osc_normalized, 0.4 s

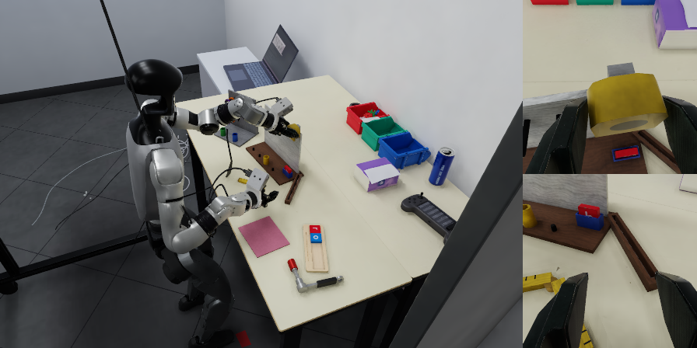R 306 -112 71, 82 47 -32, 50 -87 -1, 46. L 442 14 184, 83 -2 -56, -2 -100 0, 48. Camera -80 -961 913, 30 71 -64, 92 -39 0

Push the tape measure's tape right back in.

[0.000, 0.000, 0.000, 0.000, 0.000, 0.000, -0.11, -0.003, 0.004, -0.078, 0.001, 0.006, -0.001, 0.86]
